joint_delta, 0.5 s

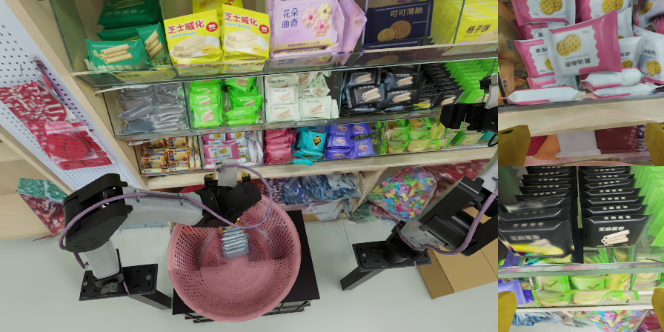R joints -52 70 75 -52 -41 -34, 272 -571 302, 84 -1 -55, -1 -100 -1, 94. L joints -73 105 59 -7 -59 -46, 255 64 107, 91 -4 -42, -6 -100 -4, 80. Camera -193 26 846, 54 -3 -84, -9 -100 -2

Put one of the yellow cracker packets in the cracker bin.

L395524576139665133515
